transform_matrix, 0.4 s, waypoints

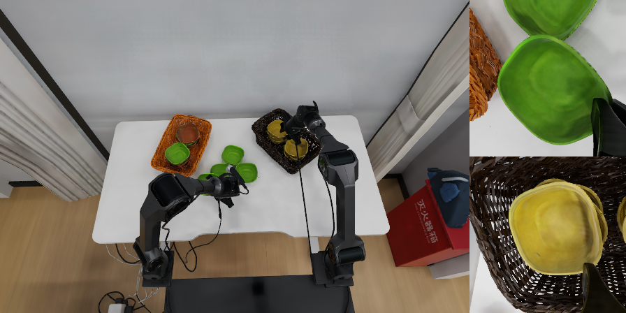R 512 -175 132, 25 21 -95, -86 -40 -31, 27. L 258 112 97, 29 27 -92, -68 -61 -40, 5. Camera -188 31 1152, 50 1 -87, 0 -100 -1
right matrix: 0.440 -0.863 0.247 0.512 -0.894 -0.397 0.208 -0.175 -0.081 -0.312 -0.946 0.132; gripper: 0.027
left matrix: 0.669 -0.684 0.292 0.258 -0.743 -0.610 0.274 0.112 -0.009 -0.400 -0.916 0.097; gripper: 0.005

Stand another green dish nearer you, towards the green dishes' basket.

right matrix: 0.440 -0.864 0.247 0.512 -0.894 -0.396 0.208 -0.175 -0.082 -0.312 -0.947 0.132
left matrix: 0.689 -0.667 0.285 0.246 -0.725 -0.625 0.290 0.108 -0.015 -0.406 -0.914 0.064; gripper: 0.000
